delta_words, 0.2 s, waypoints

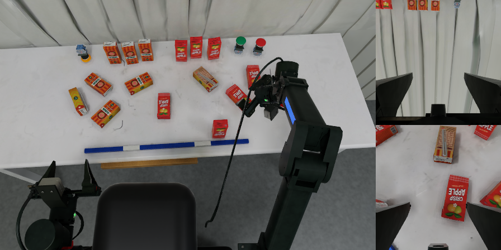R 198 813 458, -45 81 38, 65 0 76, 79. L -308 675 177, -4 2 100, -100 4 -4, 84. Camera 927, 0 92 39, 100 0 0

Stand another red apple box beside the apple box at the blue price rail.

R right 9 down 3 away 14 tipaway 1 cw 5 open 1 L right 0
